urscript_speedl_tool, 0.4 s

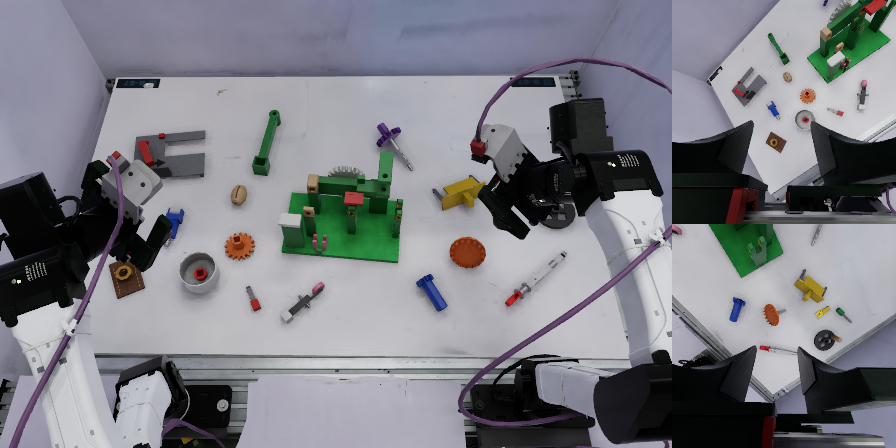R 260 723 426, -37 83 42, 59 -14 79, 60. L -300 666 389, 39 51 77, 75 30 -59, 84. Camera 955, -2 88 48, 100 2 0

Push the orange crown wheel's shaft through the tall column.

speedl(in_tool([-0.049, 0.045, 0.114, 0.65, 0.01, 0.10]), a=5) # right
rq_move(123) # right
speedl(in_tool([-0.002, -0.001, 0.000, 0.00, -0.01, -0.01]), a=5) # left
rq_move(0) # left
